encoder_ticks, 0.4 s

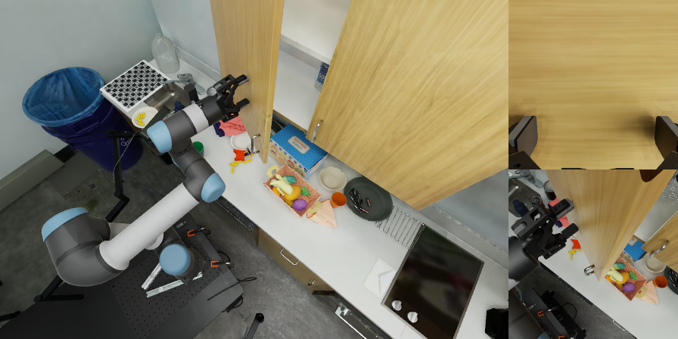R joints -191 -108 98 -169 -92 -90, 515 30 755, 98 -22 0, 0 0 100, 85. Camera 123 -327 1272, 35 29 -89, 64 -77 0
-122,817,3157,121,1003,1024,85

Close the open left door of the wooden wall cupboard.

-177,852,3136,110,1088,1025,85
